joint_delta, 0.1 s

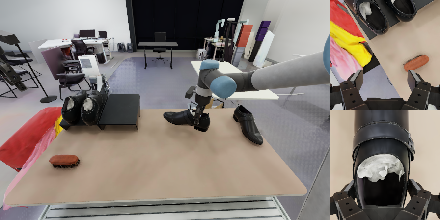R joints -172 -73 105 -122 -90 307, 532 -198 118, 0 0 -100, 88 -48 0, 75. L joints -179 -101 100 -98 -91 32, 443 542 359, 15 -1 -99, -51 -86 -6, 66. Camera -21 10 573, 81 -3 -59, -3 -100 1

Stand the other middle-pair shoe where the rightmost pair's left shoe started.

R489498509493499379460 L500500500500500500499
